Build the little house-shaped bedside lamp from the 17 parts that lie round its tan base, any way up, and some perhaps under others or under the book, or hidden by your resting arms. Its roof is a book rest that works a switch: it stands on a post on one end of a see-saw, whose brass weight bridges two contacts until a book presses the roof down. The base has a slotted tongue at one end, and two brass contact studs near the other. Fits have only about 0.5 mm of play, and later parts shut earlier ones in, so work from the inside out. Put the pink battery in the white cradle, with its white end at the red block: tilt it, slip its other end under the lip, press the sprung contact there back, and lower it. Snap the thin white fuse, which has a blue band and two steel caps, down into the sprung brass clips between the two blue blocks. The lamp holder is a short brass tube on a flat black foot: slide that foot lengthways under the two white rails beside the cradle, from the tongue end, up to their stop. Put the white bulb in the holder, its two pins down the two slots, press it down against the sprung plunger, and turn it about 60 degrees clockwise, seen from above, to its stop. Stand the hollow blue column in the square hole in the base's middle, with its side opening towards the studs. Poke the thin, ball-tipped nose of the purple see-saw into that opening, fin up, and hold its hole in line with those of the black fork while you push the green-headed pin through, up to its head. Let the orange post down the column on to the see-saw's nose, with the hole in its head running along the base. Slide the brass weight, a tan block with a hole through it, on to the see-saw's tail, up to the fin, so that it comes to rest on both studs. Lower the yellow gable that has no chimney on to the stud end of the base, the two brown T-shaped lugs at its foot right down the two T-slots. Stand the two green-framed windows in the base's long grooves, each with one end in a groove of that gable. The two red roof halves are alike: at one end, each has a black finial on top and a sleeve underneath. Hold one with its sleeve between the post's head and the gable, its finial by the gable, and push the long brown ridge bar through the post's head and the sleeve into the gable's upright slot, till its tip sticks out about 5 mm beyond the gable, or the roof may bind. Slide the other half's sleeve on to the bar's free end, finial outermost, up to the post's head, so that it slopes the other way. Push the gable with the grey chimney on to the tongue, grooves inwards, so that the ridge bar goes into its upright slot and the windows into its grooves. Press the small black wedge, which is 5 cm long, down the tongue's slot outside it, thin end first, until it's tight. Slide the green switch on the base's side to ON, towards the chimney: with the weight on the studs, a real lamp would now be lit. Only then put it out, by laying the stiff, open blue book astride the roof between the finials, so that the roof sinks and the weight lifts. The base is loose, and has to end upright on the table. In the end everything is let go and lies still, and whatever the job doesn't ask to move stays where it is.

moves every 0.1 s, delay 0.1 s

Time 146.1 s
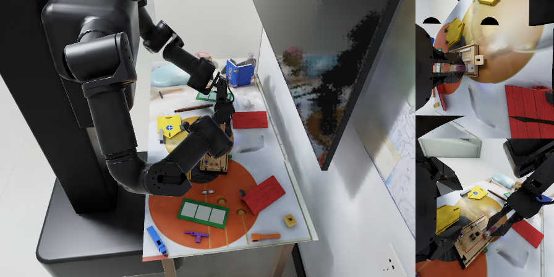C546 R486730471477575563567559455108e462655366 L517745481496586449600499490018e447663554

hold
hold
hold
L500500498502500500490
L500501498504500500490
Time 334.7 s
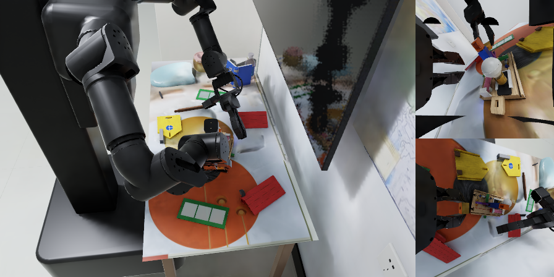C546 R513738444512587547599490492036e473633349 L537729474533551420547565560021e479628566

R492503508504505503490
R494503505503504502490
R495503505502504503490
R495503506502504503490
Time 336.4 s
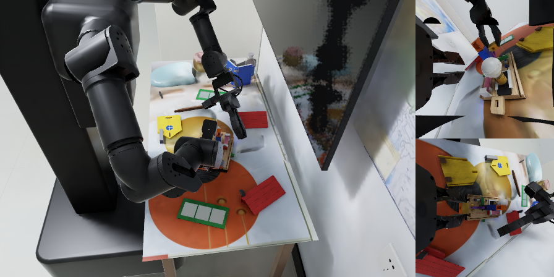C546 R507741449511585552598500480036e470637350 L537729474533551420547565560021e479628566

R503502504499498501490
R502503504
R503502504
R502502503
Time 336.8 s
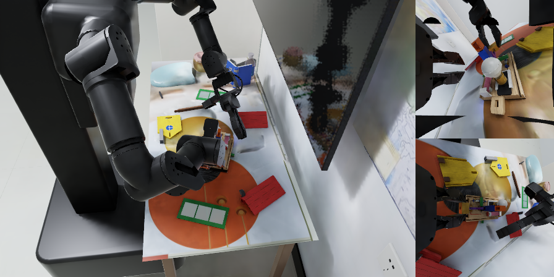C546 R507742451509585552598501481036e471638352 L537729474533551420547565560021e479628566

R502501503
R502501503
R502501501
R502501499
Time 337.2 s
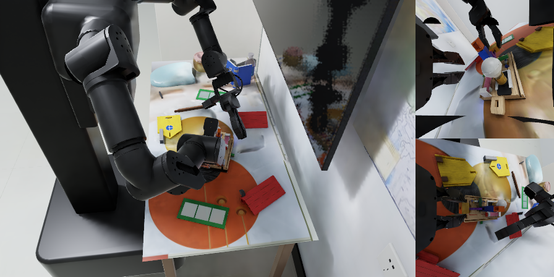C546 R507742452509585552598501482036e472639353 L537729474533551420547565560021e479628566

R502500499
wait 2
R502501499500499499490
R503501499500499498490
R502501501
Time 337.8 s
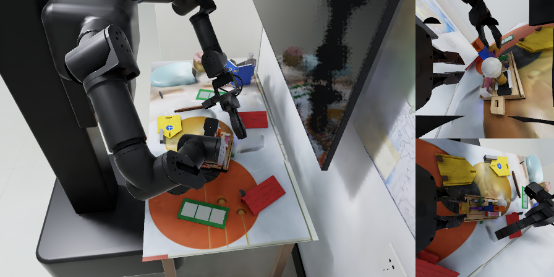C546 R508742452509585552598500482036e472639353 L537729474533551420547565560021e479628566

R501501502
R501502503
R501502502
R501501502
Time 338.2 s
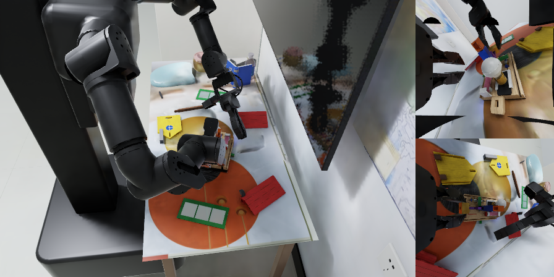C546 R508743453510585552598500482036e472639354 L537729474533551420547565560021e479628566

R501501502
R502501501
hold
hold
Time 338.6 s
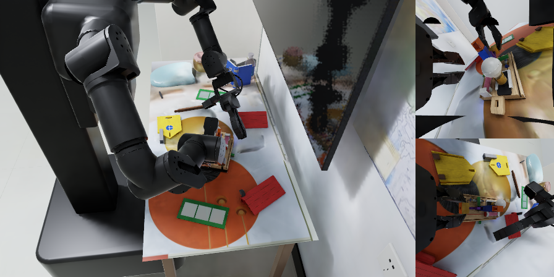C546 R508743454510585552598500482036e472640355 L537729474533551420547565560021e479628566

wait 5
R500501502
R500501504
R501501505
R501501505
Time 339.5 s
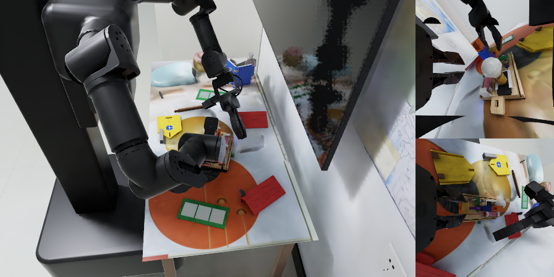C546 R508743455510585552598500483036e473641355 L537729474533551420547565560021e479628566

R501501505
R501501505
R502502505
R501502505
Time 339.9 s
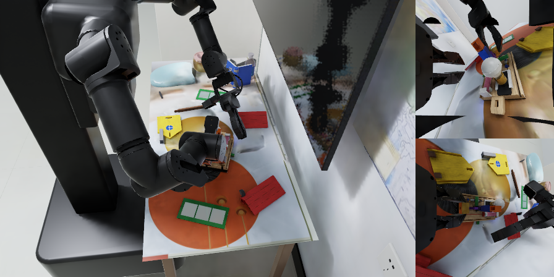C546 R509744457510585552598500483036e473642357 L537729474533551420547565560021e479628566

R501501504
R501500503
R501501503
R501501503
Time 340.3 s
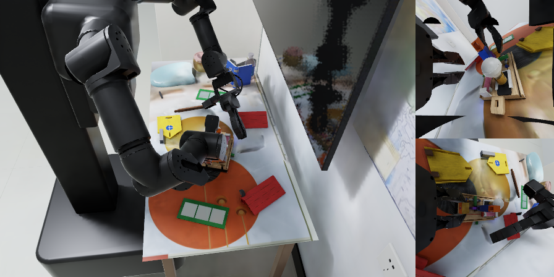C546 R509744459510585552598500483036e474643358 L537729474533551420547565560021e479628566

hold
hold
hold
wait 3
R500501500503500499490
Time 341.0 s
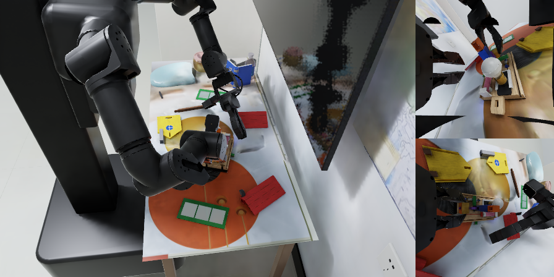C546 R509745459510585552598499483036e474643358 L537729474533551420547565560021e479628566

R500501500506500499490
R499503498506500499490
R499504498506500499490
R499504498506500498490
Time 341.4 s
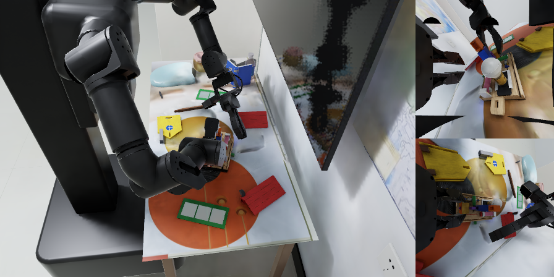C546 R510745460511580558598499483036e472643357 L537729474533551420547565560021e479628566

R499504498506500498490
R498504499506500499490
R499504499506500499490
R499503498504500499490
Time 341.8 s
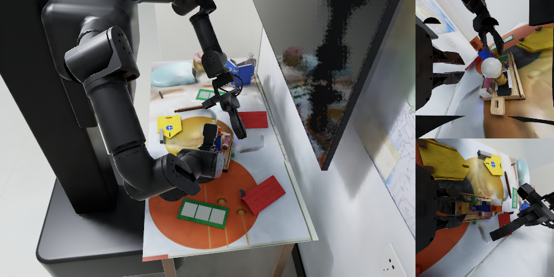C546 R510746460513574566598499483036e469644356 L537729474533551420547565560021e479628566

R499502498
hold
hold
hold
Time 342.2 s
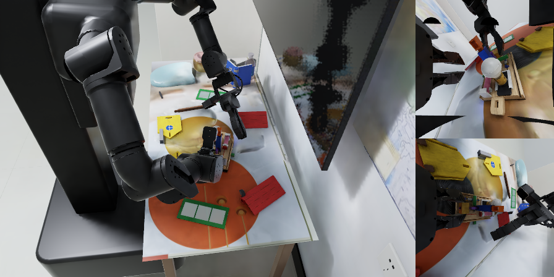C546 R510746459513573567598498482036e468644356 L537729474533551420547565560021e479628566

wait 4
R499500500500500500515
R499500500500500500515
R500500500500500500513
R500500500500500501506
R499501500
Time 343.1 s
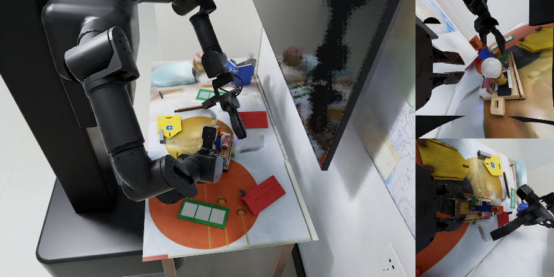C546 R509746460513572568598499483049e468644355 L537729474533551420547565560021e479628566

R500501499
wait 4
R499497497
R499494494
R498489488
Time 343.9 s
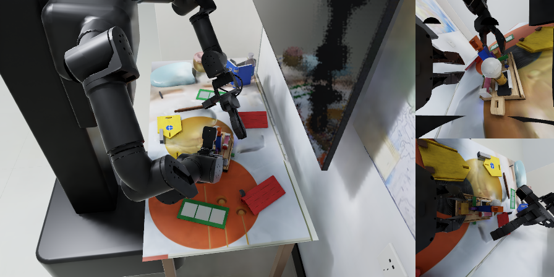C546 R509745459513572568598499483049e468643354 L537729474533551420547565560021e479628566

R498485485
R497479480
R496475477
R485483477499498499540
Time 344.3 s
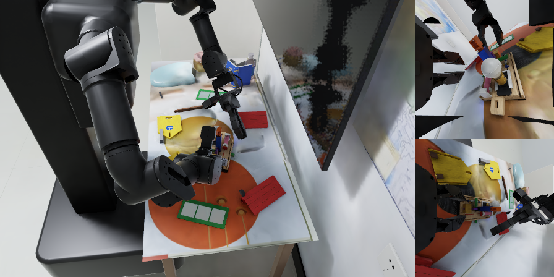C546 R508738452512572568598499482049e466637348 L537729474533551420547565560021e479628566

R474492481500495500540
R468498485501495501540
R468503486500495501531
R464506488500494501519
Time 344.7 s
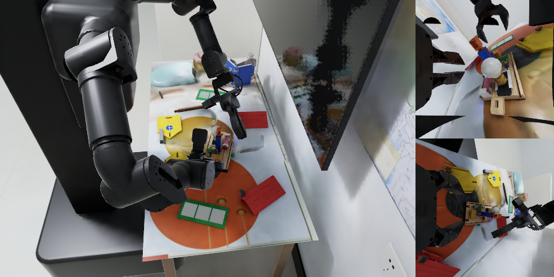C546 R499735445509572569599499488092e462630342 L537729474533551420547565560021e479628566

R464508489500494501511
R464510489500494501500e487499495
R465511489500494501500e487501497
R469511490500495502500
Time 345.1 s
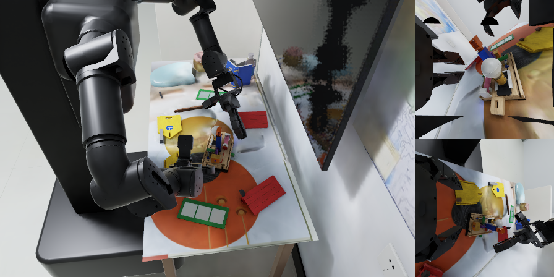C546 R486737441503572570600499497108e459628340 L537729474533551420547565560021e479628566

R480508493500497501500
R484509495500498500500
R484510495500498501500
R485510497500498501500
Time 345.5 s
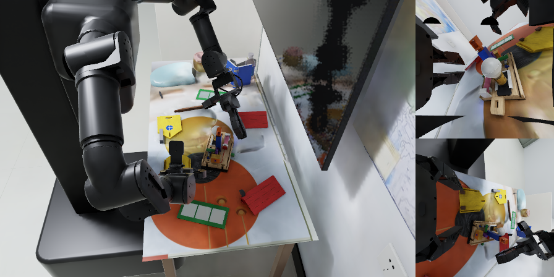C546 R478740438499571570600500502108e456629339 L537729474533551420547565560021e479628566

R488508498500498500500
R489507499500498500500
R491506499
R492505499501499501500
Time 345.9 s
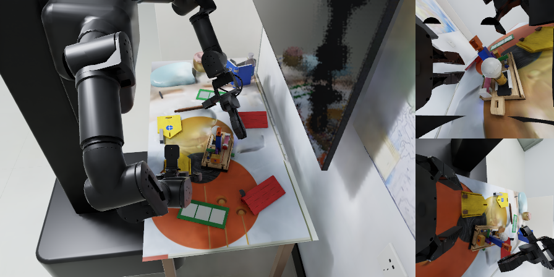C546 R474744437497571570600500504108e456630340 L537729474533551420547565560021e479628566

R492505499
R492505498500498500500
R492504500
R494503500
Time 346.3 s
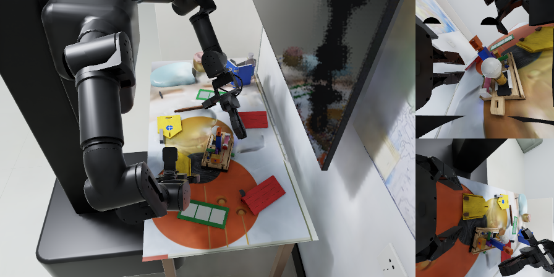C546 R472745437496571570600500506108e455631340 L537729474533551420547565560021e479628566

R496501501
R498501500
R498501500
R498500501
R498500501
R498500501
R498501500
R498501500
R498501501
R498500501
R498500501
R498501500
R498501500
R498501500
R498500501
R498500501
R495502509
R493503517499500501500
